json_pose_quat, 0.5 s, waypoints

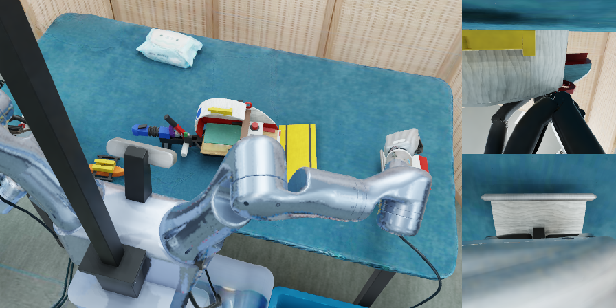R 445 -529 66, 3 -20 -98, 99 13 0, 13, tips -5 100 108, -24 111 137, -25 80 84, -39 82 69, -57 80 62. L 297 467 78, 94 -33 -1, 33 94 -3, 14, tips 24 95 109, 54 108 136, 46 80 85, 53 84 62, 67 80 48. Camera -353 -277 1058, 57 15 -80, 27 -96 1
{"right": {"position": [0.445, -0.529, 0.066], "rotation": [0.078, 0.655, 0.749, -0.066], "gripper": 0.013, "thumb": [-0.005, 0.100, 0.108], "index": [-0.024, 0.111, 0.137], "middle": [-0.025, 0.080, 0.084], "ring": [-0.039, 0.082, 0.069], "little": [-0.057, 0.080, 0.062]}, "left": {"position": [0.297, 0.467, 0.078], "rotation": [0.690, 0.111, 0.704, -0.127], "gripper": 0.014, "thumb": [0.024, 0.095, 0.109], "index": [0.054, 0.108, 0.136], "middle": [0.046, 0.080, 0.085], "ring": [0.053, 0.084, 0.062], "little": [0.067, 0.080, 0.048]}}

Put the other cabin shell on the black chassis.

{"right": {"gripper": 0.000}, "left": {"position": [0.296, 0.470, 0.112], "rotation": [0.693, 0.111, 0.702, -0.122], "gripper": 0.000}}
